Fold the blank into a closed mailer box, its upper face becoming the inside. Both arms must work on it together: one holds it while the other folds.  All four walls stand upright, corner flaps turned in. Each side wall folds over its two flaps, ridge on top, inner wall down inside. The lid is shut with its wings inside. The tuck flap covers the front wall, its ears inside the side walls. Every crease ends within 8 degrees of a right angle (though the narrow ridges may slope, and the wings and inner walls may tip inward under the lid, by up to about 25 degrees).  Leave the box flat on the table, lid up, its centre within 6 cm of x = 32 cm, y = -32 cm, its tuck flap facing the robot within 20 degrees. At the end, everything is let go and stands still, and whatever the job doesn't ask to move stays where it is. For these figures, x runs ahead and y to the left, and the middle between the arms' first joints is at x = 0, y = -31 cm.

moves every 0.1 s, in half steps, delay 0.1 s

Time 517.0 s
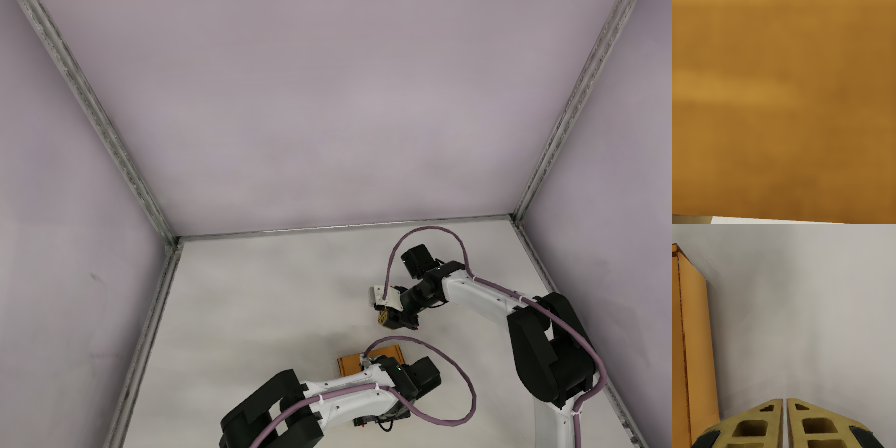C548 R522706356437578497496501600000 L516721309491598516598506519065

L506476540511512489500
L504476542511512489500
L508476538511510489500
L512476531513506489500
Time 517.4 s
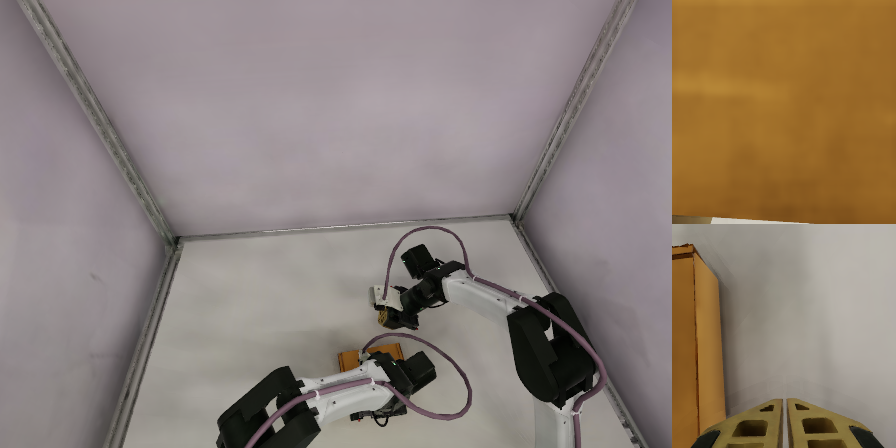C548 R522706356437578497496501600000 L514721312491598516599506515065

L515476527513504487500
L517476525513504487500
L517476525513502489500
L517476525511502489500
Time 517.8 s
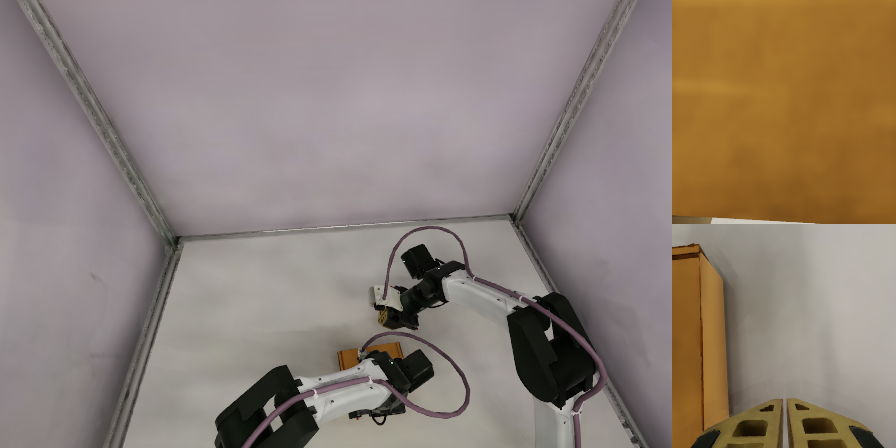C548 R522706356437578497496501600000 L514721312492598516599506513065

L515476523511502489500
L513480521511500491500
L507486514508500494500
L504496506
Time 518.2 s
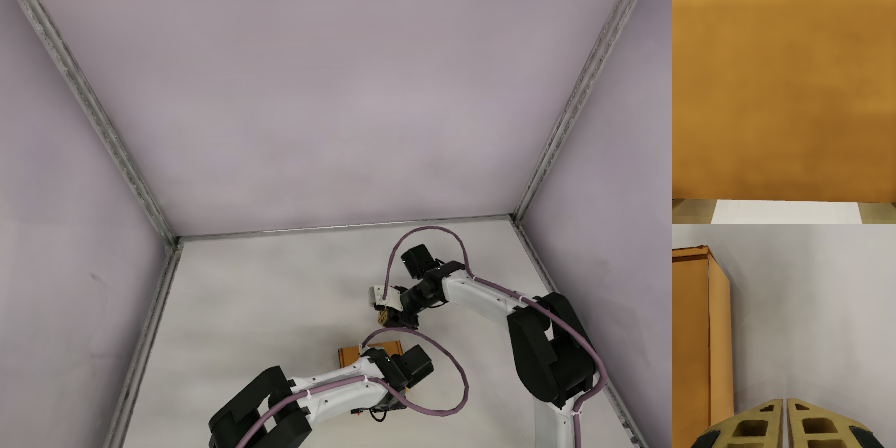C548 R522706356437578497496501600000 L516718315497598520599500512065

hold
hold
L498504500
L498504498
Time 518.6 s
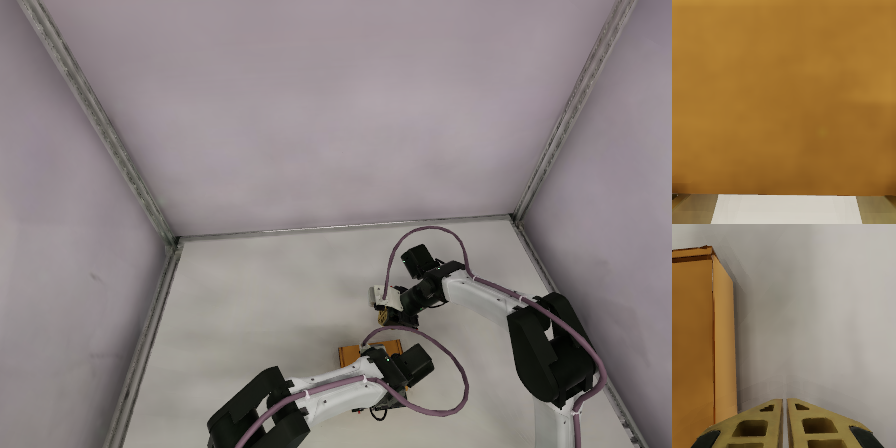C548 R522706356437578497496501600000 L516717316498598522599499512065

L498504498
L498504498
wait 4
R512500507500500502540 L499502510
R521498511500500504540 L497502522
R531498514500500506536 L496502534
R535496514498498506511 L498502542
